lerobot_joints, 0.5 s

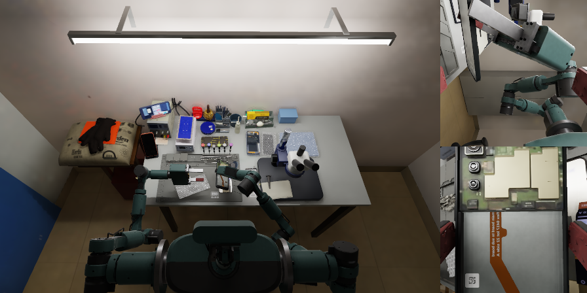R joints 131 -114 54 80 8 -86 -123, 491 -18 92, 45 46 -76, -2 -85 -53, 75. L joints -109 -101 91 -87 -79 90 -16, 450 96 146, -3 -100 0, 0 0 100, 86. Camera -124 18 1267, 55 -1 -83, -1 -100 1
{"right_j1.pos": 131.2, "right_j2.pos": -114.5, "right_j3.pos": 53.5, "right_j4.pos": 80.2, "right_j5.pos": 8.3, "right_j6.pos": -85.7, "right_j7.pos": -123.4, "right_grip.pos": 87, "left_j1.pos": -108.6, "left_j2.pos": -101.4, "left_j3.pos": 90.8, "left_j4.pos": -87.1, "left_j5.pos": -79.1, "left_j6.pos": 90.3, "left_j7.pos": -15.7, "left_grip.pos": 100}

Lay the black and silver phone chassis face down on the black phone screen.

{"right_j1.pos": 142.7, "right_j2.pos": -120.2, "right_j3.pos": 42.2, "right_j4.pos": 59.3, "right_j5.pos": 4.3, "right_j6.pos": -95.7, "right_j7.pos": -123.7, "right_grip.pos": 39, "left_j1.pos": -108.6, "left_j2.pos": -101.4, "left_j3.pos": 90.8, "left_j4.pos": -87.1, "left_j5.pos": -79.1, "left_j6.pos": 90.3, "left_j7.pos": -15.7, "left_grip.pos": 100}
